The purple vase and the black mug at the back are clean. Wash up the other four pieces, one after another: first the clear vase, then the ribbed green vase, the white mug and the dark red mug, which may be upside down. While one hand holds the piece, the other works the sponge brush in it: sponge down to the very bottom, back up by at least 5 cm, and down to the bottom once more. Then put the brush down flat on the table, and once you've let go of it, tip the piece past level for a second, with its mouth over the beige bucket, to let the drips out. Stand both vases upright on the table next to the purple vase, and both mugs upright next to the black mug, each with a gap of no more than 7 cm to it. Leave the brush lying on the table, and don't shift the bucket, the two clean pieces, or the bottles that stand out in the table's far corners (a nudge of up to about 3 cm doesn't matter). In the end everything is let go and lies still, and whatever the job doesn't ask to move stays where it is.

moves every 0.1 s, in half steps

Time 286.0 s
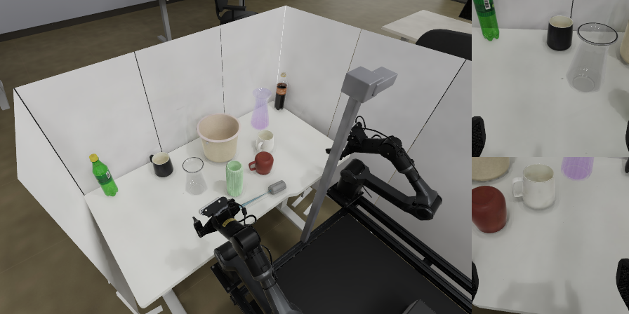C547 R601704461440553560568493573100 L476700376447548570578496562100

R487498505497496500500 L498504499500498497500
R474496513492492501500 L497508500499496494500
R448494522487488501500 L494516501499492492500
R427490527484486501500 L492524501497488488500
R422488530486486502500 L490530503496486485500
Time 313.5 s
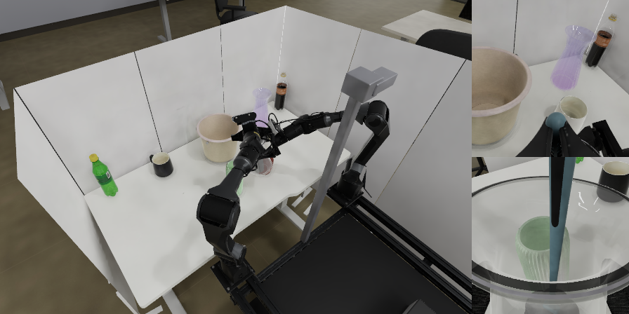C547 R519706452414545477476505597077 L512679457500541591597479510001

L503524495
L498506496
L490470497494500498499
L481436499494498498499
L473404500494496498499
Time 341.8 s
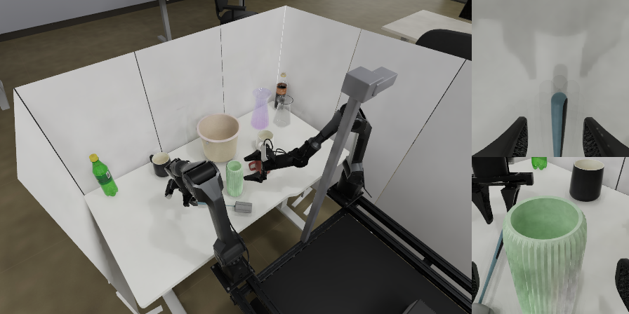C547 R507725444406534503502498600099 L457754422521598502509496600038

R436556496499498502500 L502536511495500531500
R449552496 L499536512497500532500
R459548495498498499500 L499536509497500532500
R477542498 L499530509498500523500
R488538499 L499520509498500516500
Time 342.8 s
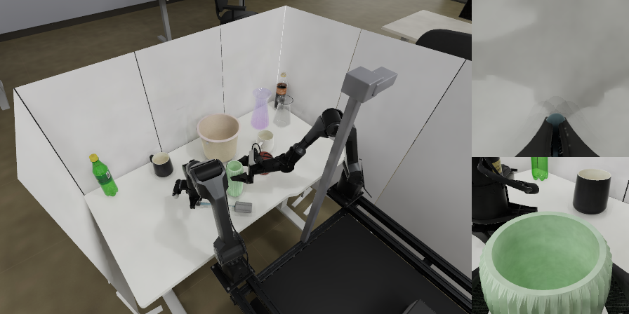C547 R495729444404529502502499600072 L457761422500600498508502600002

R508534499500500490460 L501508506
R508534499499500492490 L501508506
R507526497500498490490 L501492506
R507518497500498490490 L503476507502502501498
R508496499499498492490 L505436511506510509498
R508474499499498492490 L507396517512518518498
R508464499496494495490 L507386522514522522498
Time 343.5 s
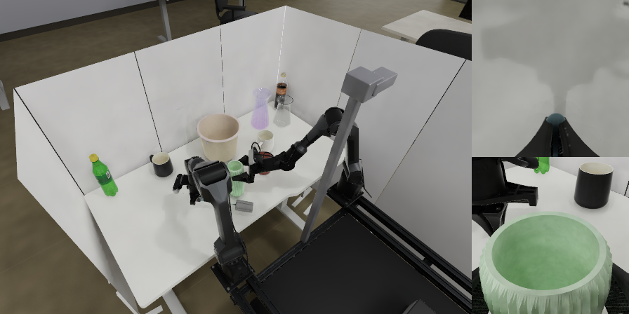C547 R497729443406534501501499600072 L458751423495600501514499599002

R506454499496490502490 L505392521514520522498
R502448501494488508490 L506402519513518519498
R500456503497490508490 L505430513510514514498
R502466501495490507490 L504430515511514515498
R502474501494488505490 L503422520512516518498
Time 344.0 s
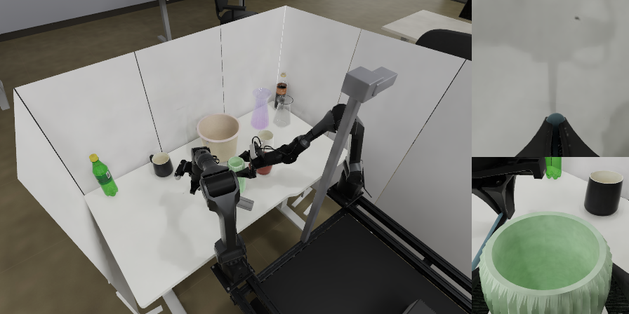C547 R497723443406533493494502600072 L460735426484598510526495596002

R503474502493488507490 L504410525515518520498
R502478501495490507490 L502428521513514516498
R502476501495490507490 L504428522513514516498
R502474501494488508490 L504422525514516518498
R503472500491486509490 L505408531518518520498
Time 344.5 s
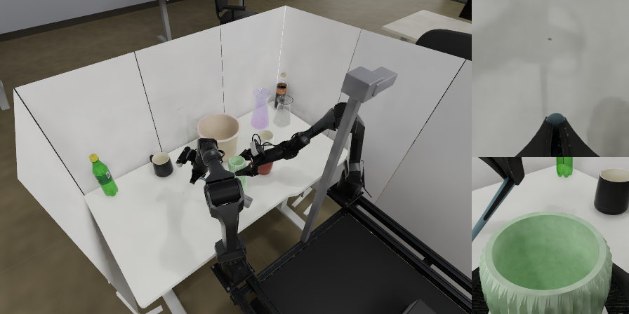C547 R499722444407534486487505599072 L461721429474595520537490592002

R501472498493488510490 L504428525516514516498
R501474498491486509490 L504428525516514516498
R503474500491484509490 L506422529514516518498
R503474500490482507490 L507408535518518520498
R502478497493486507490 L505426528513514516498
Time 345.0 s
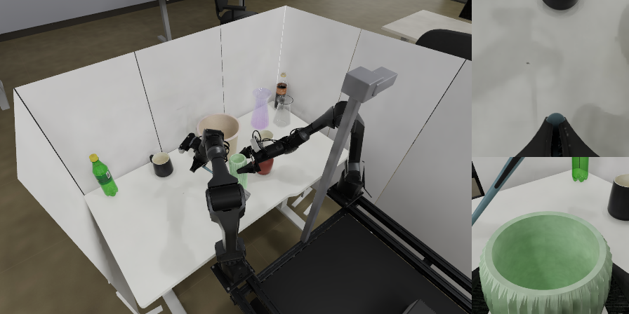C547 R500720444408531476477509597072 L462707435467589532547486587002

R504484498491486506490 L506426526514514515498
R506486499489482505490 L509420529514514518498
R509488501488480503490 L511406533518516520498
R506492499489484502490 L509426526516514516498
R510494500488484499490 L510426524516514516498
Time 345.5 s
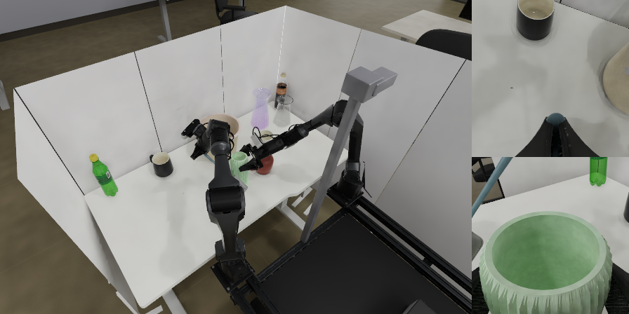C547 R501718445411529465467512594072 L463694440462582542556484581002

R513494502488482499490 L513420526517514517498
R518494506487480498490 L517406532519516518498
R515496503490484497490 L511424523517512514498
R517498504490482497490 L514424522516514516498
R519498508489482495490 L516420526516514516498
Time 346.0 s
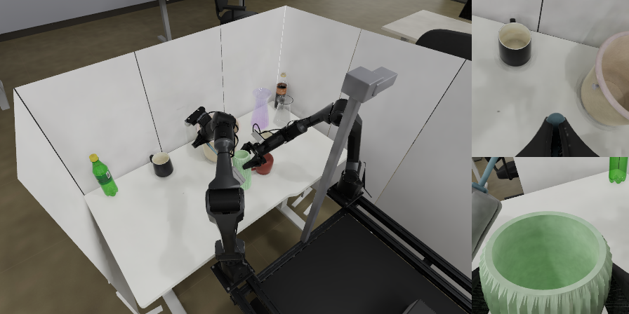C547 R504717447416529454457516589072 L466680445458574553564483575002

R523498512487480493490 L520406531519516518498
R519498508489484495490 L514428525514512515498
R517500507489486495490 L519434526513512516498
R517500507489486495490 L522430531514514518498
R520500510489486495490 L529418535518516520498
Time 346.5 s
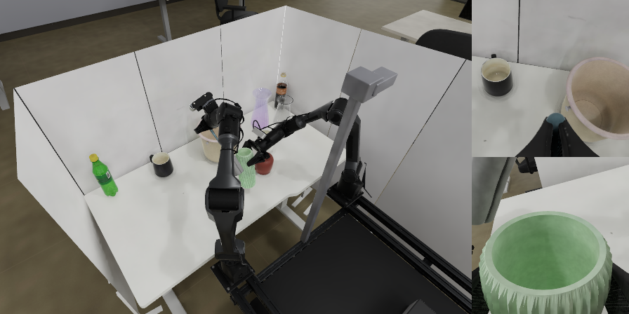C547 R507716449423529444447521583072 L470665450457563564573482566002

R514500508489490495490 L520436527513514516498
R511502505491494496490 L525438530514514518498
R509502504491494496490 L532434535516514519498
R509502504491496496490 L540422541519516521498
R506502502492496497490 L530440531516512516498
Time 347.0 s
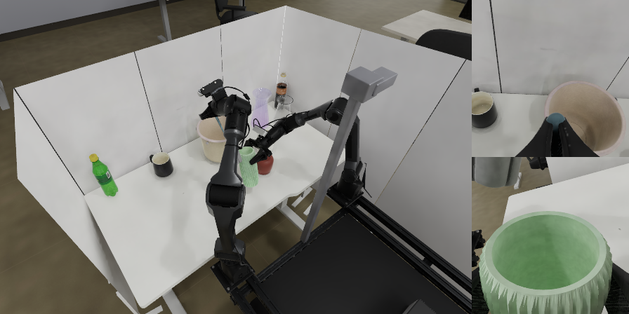C547 R509716450427530439443523579072 L476653456456552573580485558002

R503502502492498497490 L537446534517512517498
R502502501492500497490 L549448542519514521498
R502502501492502497490 L560442550523518523498
R502502501492502497490 L563454550523516519498
R502502501494502498490 L560466543521514515498
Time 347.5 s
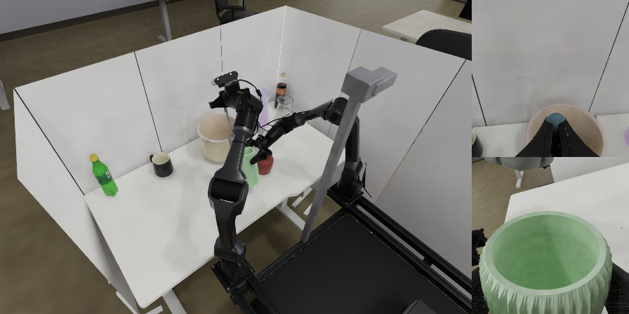C547 R510716450427530438443523579072 L486646464458539582587492549002

R502502501494502498490 L554476534519512511498
R502502501493502500490 L546482528515510510498
R502502501493502500490 L540490523511510508498
R502502501494502498490 L534494522510508507499
R502502501492502497490 L529496518508508506498
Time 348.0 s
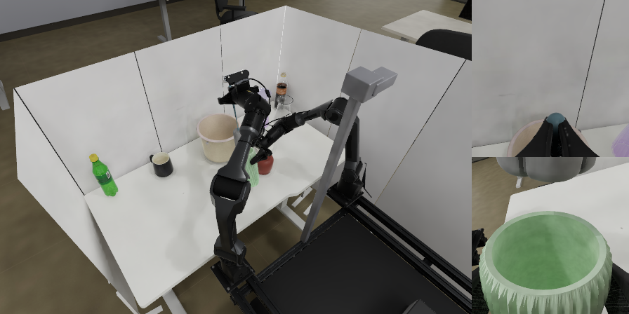C547 R510716450427530438443523579072 L493644468460530587590493544002

R502502501492502497490 L527498517507506505499
R502502501494502498490 L527500514505506503499
R502502501494502498490 L527500514505506503499
R502502501494502498490 L527500514505508503499
R500502503494502498490 L522498511505506503499
